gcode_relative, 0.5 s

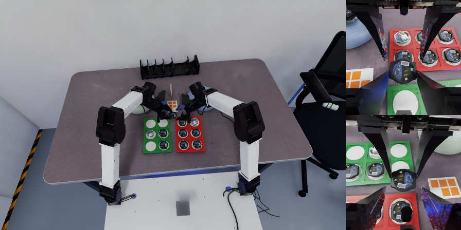R 385 -16 90, 5 70 -71, 100 -9 -1, 60. L 389 25 87, -7 -70 -71, -100 8 2, 46. Camera -169 34 919, 55 -2 -83, -6 -100 -1

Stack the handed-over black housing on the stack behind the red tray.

T1 G91 G1 X0.7 Y9.0 Z-3.5 A-0.4 B-0.4 C0.5 S58.1
T2 G91 G1 X0.0 Y0.0 Z0.0 A0.0 B0.0 C0.0 S32.7
